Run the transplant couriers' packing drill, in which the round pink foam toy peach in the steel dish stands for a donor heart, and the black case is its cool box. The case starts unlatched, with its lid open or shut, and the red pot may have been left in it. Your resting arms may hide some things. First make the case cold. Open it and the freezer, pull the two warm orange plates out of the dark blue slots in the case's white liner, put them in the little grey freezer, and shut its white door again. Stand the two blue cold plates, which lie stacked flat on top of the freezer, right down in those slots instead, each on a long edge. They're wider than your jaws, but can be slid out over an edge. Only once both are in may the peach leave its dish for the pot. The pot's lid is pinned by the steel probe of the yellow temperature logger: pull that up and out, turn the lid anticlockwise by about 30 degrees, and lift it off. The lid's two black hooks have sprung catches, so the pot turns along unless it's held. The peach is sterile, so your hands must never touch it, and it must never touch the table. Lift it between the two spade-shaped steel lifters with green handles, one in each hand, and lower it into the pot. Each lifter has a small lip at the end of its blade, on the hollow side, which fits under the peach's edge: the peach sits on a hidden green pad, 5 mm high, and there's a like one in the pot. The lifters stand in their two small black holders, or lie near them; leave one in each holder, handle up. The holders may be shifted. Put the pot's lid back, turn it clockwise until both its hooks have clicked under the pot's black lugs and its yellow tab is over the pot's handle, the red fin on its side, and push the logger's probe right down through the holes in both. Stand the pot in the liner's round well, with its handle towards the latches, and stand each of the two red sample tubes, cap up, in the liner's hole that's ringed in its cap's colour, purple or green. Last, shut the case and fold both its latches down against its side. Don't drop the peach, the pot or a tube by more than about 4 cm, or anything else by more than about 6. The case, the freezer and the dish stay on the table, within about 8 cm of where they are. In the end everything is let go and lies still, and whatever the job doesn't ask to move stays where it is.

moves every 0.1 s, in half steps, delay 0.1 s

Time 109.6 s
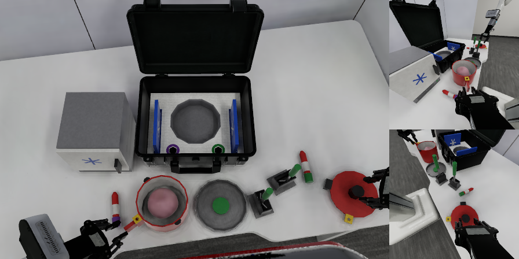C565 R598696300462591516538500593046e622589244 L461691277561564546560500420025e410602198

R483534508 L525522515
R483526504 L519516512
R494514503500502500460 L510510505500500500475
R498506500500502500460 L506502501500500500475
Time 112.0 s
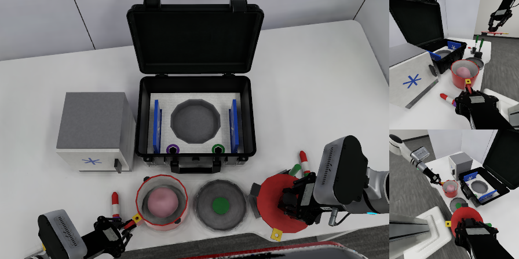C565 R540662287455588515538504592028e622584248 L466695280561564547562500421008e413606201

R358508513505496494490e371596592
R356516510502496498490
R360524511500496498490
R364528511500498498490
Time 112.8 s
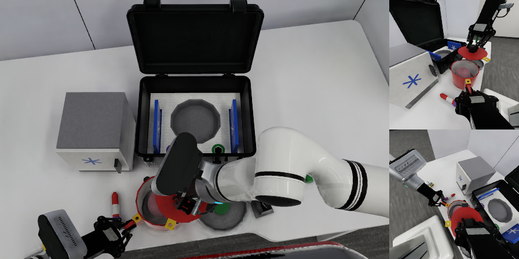C565 R490673293462591516538500592028e575604272 L466695280561564547562500421008e413606201

R452524501
R474524497e483488512
R494516499e498486514
R499500510
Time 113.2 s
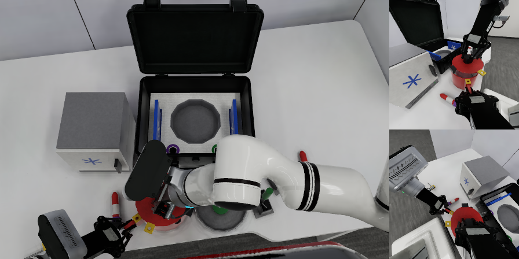C565 R481678292462591515537500593028e565604273 L466695280561564547562500421008e413606201

R503500508
R504500504
R502500504
hold
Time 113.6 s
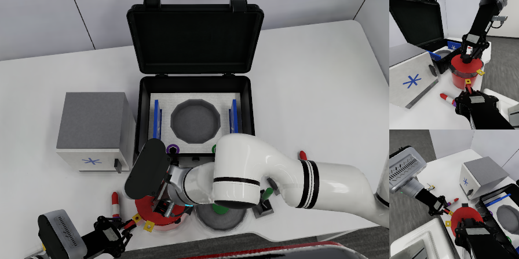C565 R481678293462591516537499593028e565603274 L466695280561564547562500421008e413606201

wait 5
R498510502
R496520502498498500490
R496520498
R496518496e499488512
R496516496e498484516
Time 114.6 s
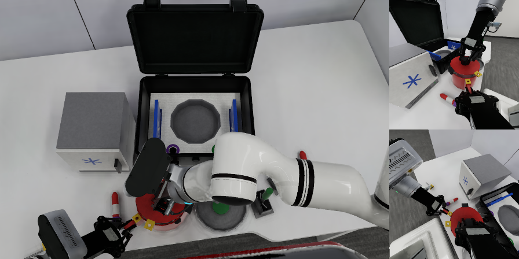C565 R481681293463592515537500593028e565603274 L466695280561564547562500421008e413606201

R499510506
R502512504
R500512500
R498508496
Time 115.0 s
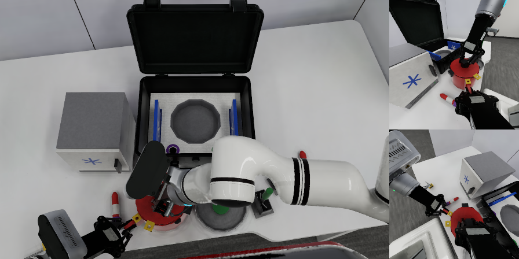C565 R480684293462591515537500593028e564601276 L466695280561564547562500421008e414606201

R500504498e499492508
R500502500500514500490e495494506
R502500504500526500490
R502500500502528500490
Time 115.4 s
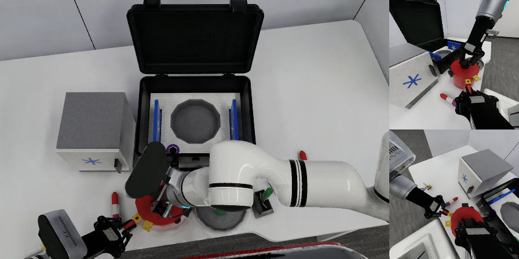C565 R480684293463591517544501590028e563601276 L466695280561564547562500421008e414606201

R502500500502530500490
R500502500500530498490e476502495
R500500500500532498490e472496499
R500500500502530498490
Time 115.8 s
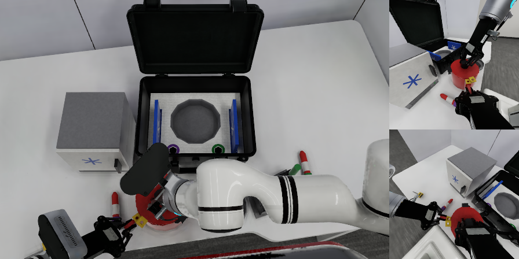C565 R481684294468591525564501577028e560603274 L466695280561564547562500421008e414606201

R500500500502530500490
R500500500500528500490e472494497
R502502500500526498490e471486505
R502500500502512498490
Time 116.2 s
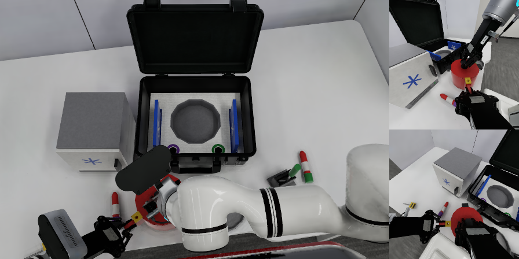C565 R481684294475591532580501560028e555603272 L466695280561564547562500421008e414606201

hold
hold
hold
hold
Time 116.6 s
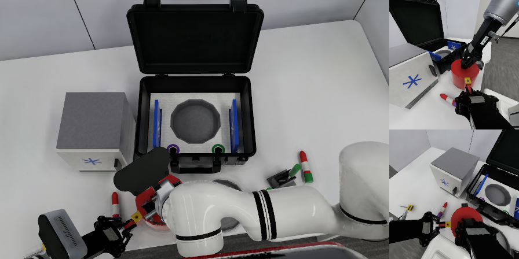C565 R481684294476591533582500558028e553602273 L466695280561564547562500421008e414606201

hold
L498500500500500500517
L498500500500500500517
L500498500500500500513
L502496502
L502496502
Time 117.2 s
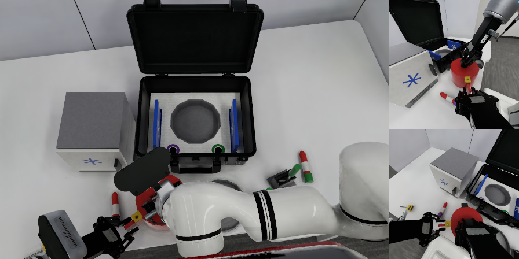C565 R481684294476591533582500558028e553602273 L466695279560565547561500421023e413606201

L502496502
L502496502
L490484495
L479472486
L454474479492500517527
L438478477484502532527
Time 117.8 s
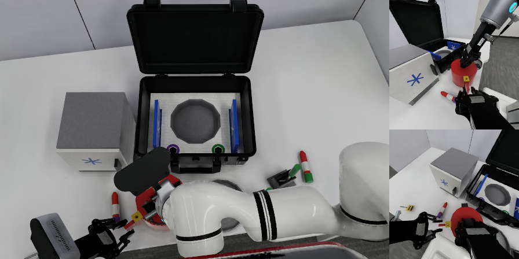C565 R481684294476591533582500558028e553602272 L463692277559567546562499422028e410602200

L446494482484510538516
L454500499488508537500
L447500508486512551500e499508526
L429506504475516564500e522540541
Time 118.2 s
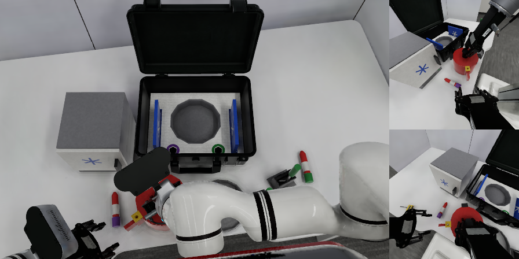C565 R481684294476591533582500558028e553602272 L453692273542584534561502421049e398590210

L415510505468512573500
L423506508466512567500
L440506499463512558500
L442504498464510554500
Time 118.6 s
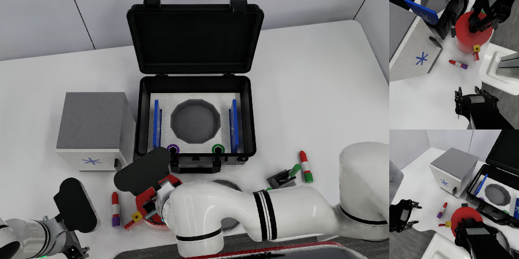C565 R481684294476591533582500558028e553602272 L436694272497600508551509415049e404597227

L450504499464510548500
L462504498470508539500
L472502497474506531500
L482502496479504522500
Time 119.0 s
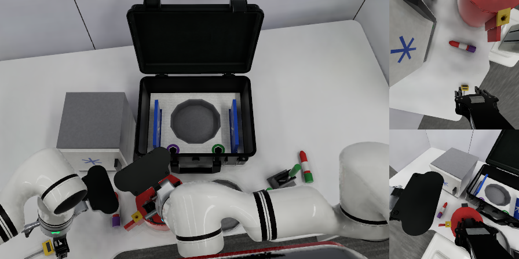C565 R481684294476591533582500558028e553602272 L424696271464592486544504410049e417600248

L492502499487504513500
L500502500493502505500
L504500498
L506500499
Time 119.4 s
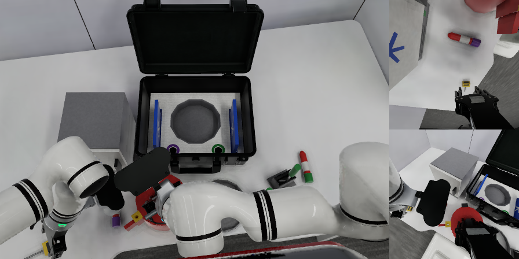C565 R481684294476591533582500558028e553602272 L421696271456587480543501410049e425601254

L504500498
L504500498
L506500499
L506500499
L504500498
L504500498
L504500498
L504500498
L504500498
L504500498
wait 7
L492514499
L486528496
L481536492
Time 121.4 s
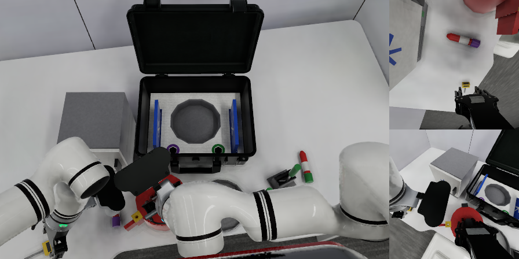C565 R481684294476591533582500558028e553602272 L421698271456587480542500409049e425602254

L479538490
L481532490
L485526492
L492516495500500500460
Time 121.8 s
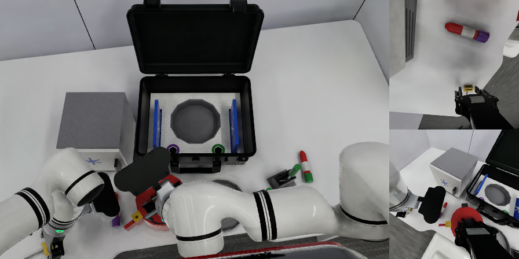C565 R481684294476591533582500558028e553602272 L417704269456587479542500409049e426603252

L496506498500500500460
L498502498500500500463
L498502500500500500471
L498502500500500500471
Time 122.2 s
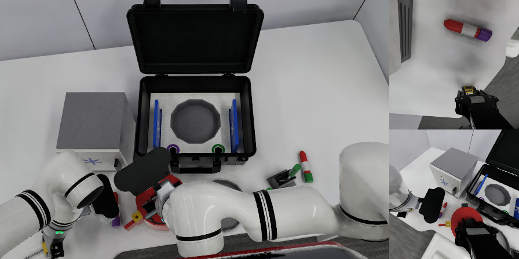C565 R481684294476591533582500558028e553602272 L417706269456587479542500409029e426604252

L498502498500500500471
L498482500
L498462500
L517446506514496485490
L543442513528494469490
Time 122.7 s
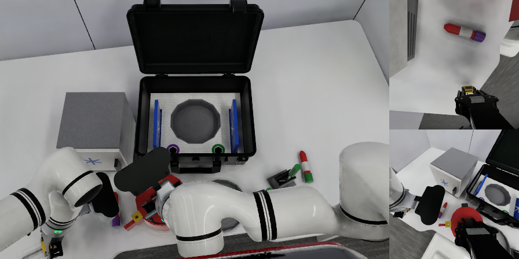C565 R481684294476591533582500558028e553602272 L419700269458589482542501409029e422602250

L557444514535494456490
L570446518540492448490
L580444521543490440490e430480366
L584442521543488436490e452480348
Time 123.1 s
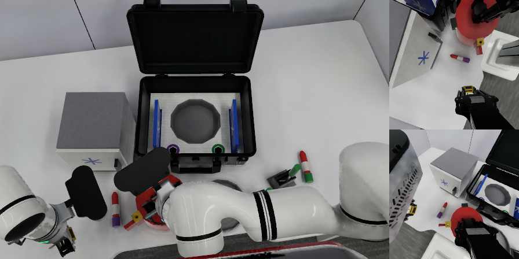C565 R481684294476591533582500558028e553602272 L435689274493600506547509412029e405596233

L584442519539486434490
L586442520537490434490
L578444521535490437490
L570448520529488439490
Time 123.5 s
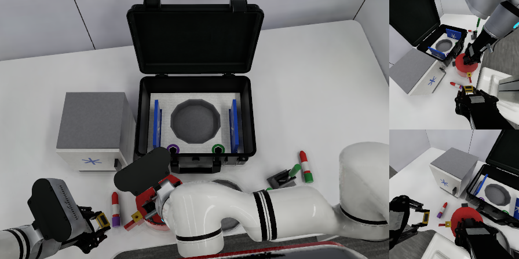C565 R481684294476591533582500558028e553602272 L456676279539585535555509417029e399592206

L556460518522488450490
L542470517515488457490e541538454
L531492509509492471490
L517510506502492482490
